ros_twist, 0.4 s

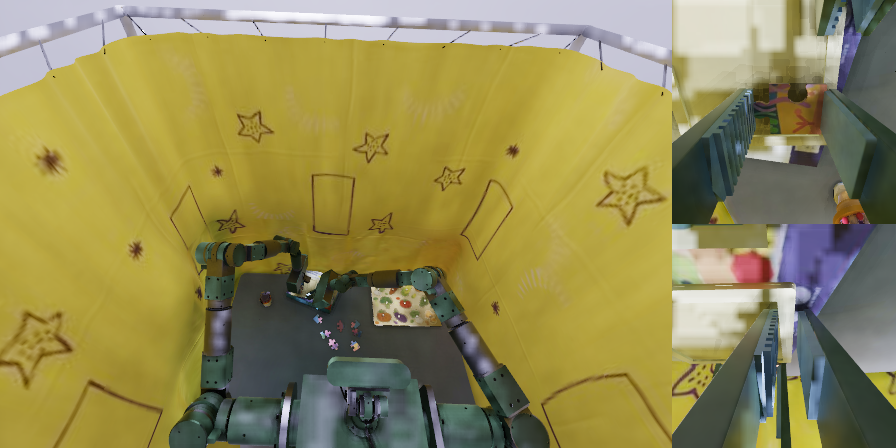R 504 176 54, 12 63 -77, -98 20 1, 11. L 540 224 66, 1 0 -100, -98 20 -1, 38. Camera -117 74 1147, 70 0 -71, 2 -100 3

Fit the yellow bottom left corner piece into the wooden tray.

right_twist: {linear: {x: 0.000, y: 0.000, z: 0.000}, angular: {x: 0.00, y: 0.00, z: 0.00}}
right_gripper: {position: 0.011}
left_twist: {linear: {x: 0.000, y: 0.011, z: -0.011}, angular: {x: 0.00, y: 0.00, z: 0.04}}
left_gripper: {position: 0.033}
